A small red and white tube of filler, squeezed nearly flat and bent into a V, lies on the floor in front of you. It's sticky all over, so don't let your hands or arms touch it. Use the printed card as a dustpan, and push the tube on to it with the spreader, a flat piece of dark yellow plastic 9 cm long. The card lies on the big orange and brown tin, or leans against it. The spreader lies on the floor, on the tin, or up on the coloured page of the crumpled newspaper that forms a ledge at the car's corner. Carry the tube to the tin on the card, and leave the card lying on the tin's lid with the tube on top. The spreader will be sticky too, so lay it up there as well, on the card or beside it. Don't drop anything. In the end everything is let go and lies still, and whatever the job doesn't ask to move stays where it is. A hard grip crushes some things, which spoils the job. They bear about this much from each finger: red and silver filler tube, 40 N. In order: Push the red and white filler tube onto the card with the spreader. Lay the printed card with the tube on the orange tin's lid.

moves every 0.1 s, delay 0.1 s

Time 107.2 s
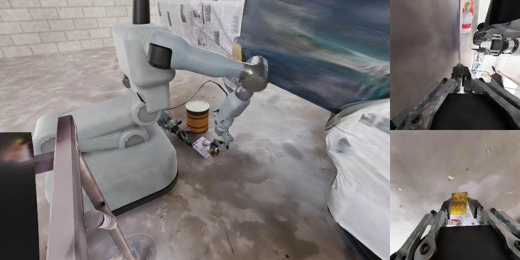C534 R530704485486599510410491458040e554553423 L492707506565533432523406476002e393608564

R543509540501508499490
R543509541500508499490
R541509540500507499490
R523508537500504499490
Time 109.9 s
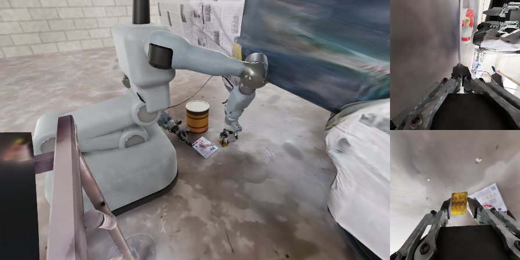C534 R547698500489599512405493470040e554551426 L492706506565532431522405477002e393608564

R501492486503504497490 L498474502491500490498
R501490488504504496490 L496471502491500491498
R498487488506506495490 L493463503492500492498
R495484489507508494490 L490459505494499494498
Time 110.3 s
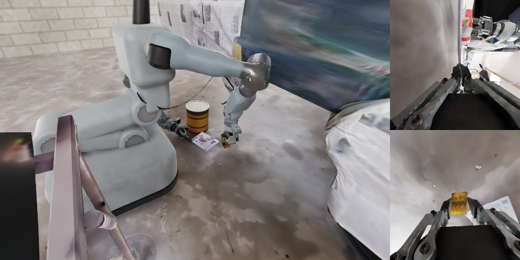C534 R550695494497598517403501477040e553549416 L492695507569514429509401489002e393607565

R486479494509511494490 L489450509495497494498
R480475501511512494490 L489444510495497494498e463477509
R471473510512513495490 L488443515496497496498e462473510
R467472519512514495490 L489443520497496496498
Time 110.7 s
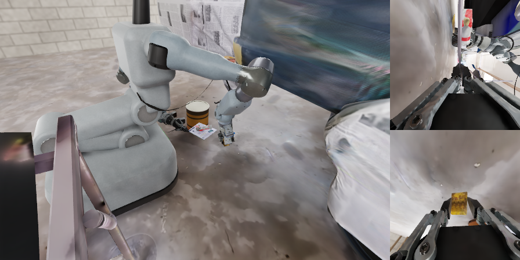C534 R548686492512595528401514494040e549550403 L487677512572505431503400496002e382599570

R462472529511513497490 L488450529498495497498
R461473534510512499490 L488458535498494498498
R462473540509511500490 L491471544499494499498
R461474543507511502490e495536522 L494479550499494499498
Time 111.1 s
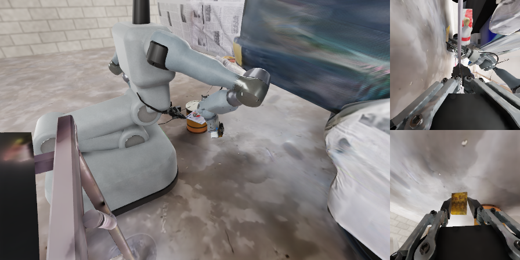C534 R537674502525589537403520516040e546558402 L483660525577502437501400498002e371586577

R463474546505511504490e495538529 L498488555500493499498
R464475546504510505490 L499496557500492500498
R468475548502509506490 L500503554500492500498e499500500
R470476548500509507490 L501506552500493500498e502504498
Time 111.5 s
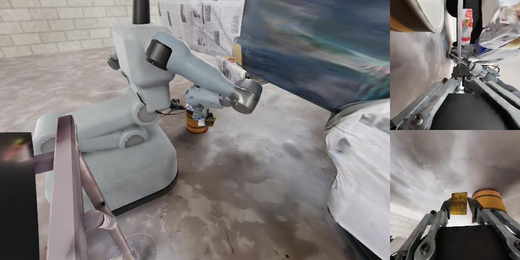C534 R524665519527589537407514532040e545571415 L482655547583501445500400499002e369581582

R475475551498509509490 L501509543500494500498
R477476551497509511490 L500512537501495499498
R484476549496508512490 L499513524500497499498
R488478545494507513490 L498515516
